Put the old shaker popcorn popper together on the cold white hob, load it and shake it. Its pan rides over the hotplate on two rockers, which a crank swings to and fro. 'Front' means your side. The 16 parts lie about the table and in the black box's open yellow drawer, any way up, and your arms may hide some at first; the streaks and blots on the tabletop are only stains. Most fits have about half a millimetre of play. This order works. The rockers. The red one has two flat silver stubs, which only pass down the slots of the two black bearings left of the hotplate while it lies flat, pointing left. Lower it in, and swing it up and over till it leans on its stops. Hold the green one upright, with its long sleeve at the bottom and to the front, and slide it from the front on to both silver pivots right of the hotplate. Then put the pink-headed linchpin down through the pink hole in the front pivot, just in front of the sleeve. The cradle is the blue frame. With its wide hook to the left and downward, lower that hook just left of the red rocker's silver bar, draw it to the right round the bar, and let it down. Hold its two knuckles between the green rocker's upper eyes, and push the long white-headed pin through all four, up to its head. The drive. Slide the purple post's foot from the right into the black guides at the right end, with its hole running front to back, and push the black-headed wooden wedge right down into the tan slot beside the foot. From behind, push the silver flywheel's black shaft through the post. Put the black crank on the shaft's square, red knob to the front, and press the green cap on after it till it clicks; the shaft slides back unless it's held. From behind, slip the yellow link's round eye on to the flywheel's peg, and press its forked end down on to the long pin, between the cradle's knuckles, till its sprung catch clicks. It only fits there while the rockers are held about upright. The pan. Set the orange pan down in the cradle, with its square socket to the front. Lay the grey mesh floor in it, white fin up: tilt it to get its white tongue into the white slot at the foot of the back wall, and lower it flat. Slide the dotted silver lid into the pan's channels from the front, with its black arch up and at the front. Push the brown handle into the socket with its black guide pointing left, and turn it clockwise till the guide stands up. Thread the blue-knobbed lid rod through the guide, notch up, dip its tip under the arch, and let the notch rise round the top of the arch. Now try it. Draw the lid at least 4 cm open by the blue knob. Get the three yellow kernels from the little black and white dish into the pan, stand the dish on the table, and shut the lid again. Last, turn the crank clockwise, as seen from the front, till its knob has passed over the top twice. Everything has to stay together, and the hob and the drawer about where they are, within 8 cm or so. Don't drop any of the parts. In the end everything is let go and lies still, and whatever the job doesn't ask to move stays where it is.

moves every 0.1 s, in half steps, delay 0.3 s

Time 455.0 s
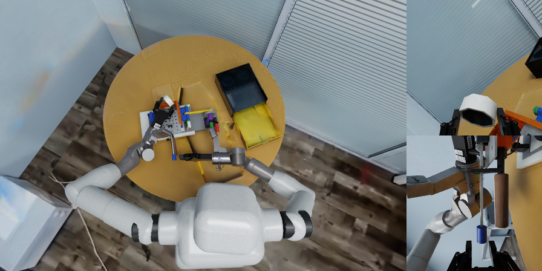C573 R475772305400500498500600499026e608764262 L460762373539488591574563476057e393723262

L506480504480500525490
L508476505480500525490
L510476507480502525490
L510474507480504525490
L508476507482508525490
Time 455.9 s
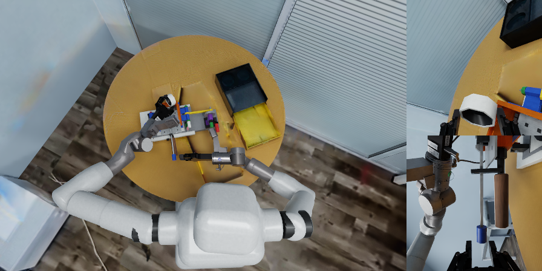C573 R475772305400500498500600499026e608764262 L462762374540530587548574452057e390713257

L510482507486512527490
L505484508488512527490
L506486506488514527490e510490523
L504490504490514527490e510492525
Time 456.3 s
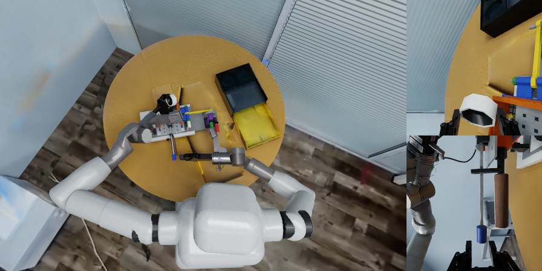C573 R475772305400500498500600499026e608764262 L464762374539550578529574439057e390709259

L506490504490514527490
L506492502490516527490
L506492504490516529490
L506494502488514529490
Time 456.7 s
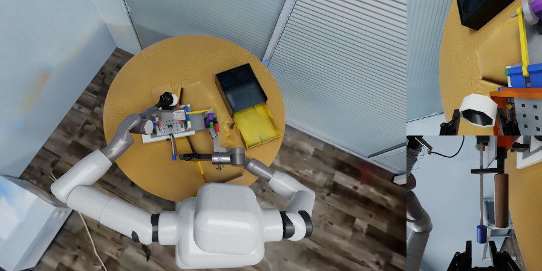C573 R475772305400500498500600499026e608764262 L464761374535564568507571430057e392706264

L506492502490514527490
L504492504490516527490
L504496502488518527490
L504494504493510516490
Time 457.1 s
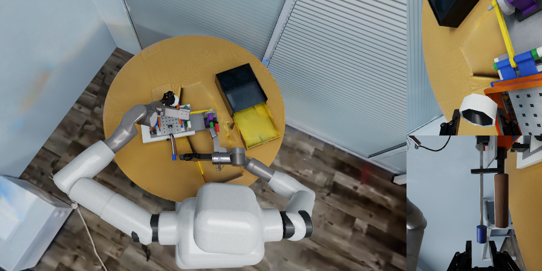C573 R475772305400500498500600499026e608764262 L465761373527577558484563424057e396701271

L502494504
hold
hold
hold
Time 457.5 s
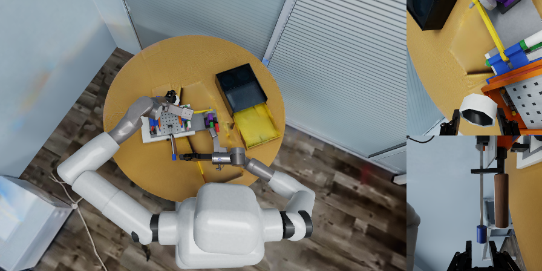C573 R475772305400500498500600499026e608764262 L466761374520583551469555423057e400697276

L475502486504502504490
L448508472505504508490
L440510466505504508490
L440512470503504508490
L438516474503504508490
L436518475503504510490
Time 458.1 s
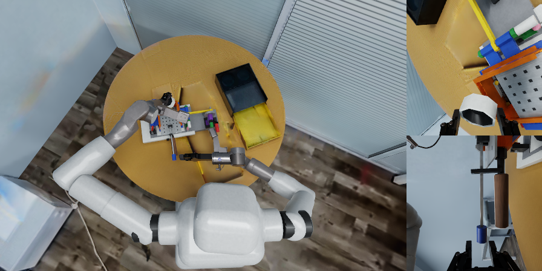C573 R475772305400500498500600499026e608764262 L459762371518583553465556424057e397697271

L437520480503504510490
L435524483503504510490
L437524484501504510490e485522463
L437528486499504510490e486522467
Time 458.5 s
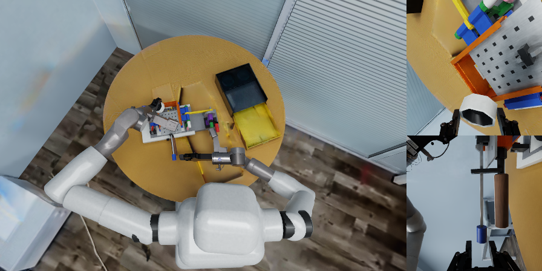C573 R475772305400500498500600499026e608764262 L448765366514583555460555427057e392699263

L437532488499504510490
L435532489499504510490
L436534492497504510490
L434538493495504510490
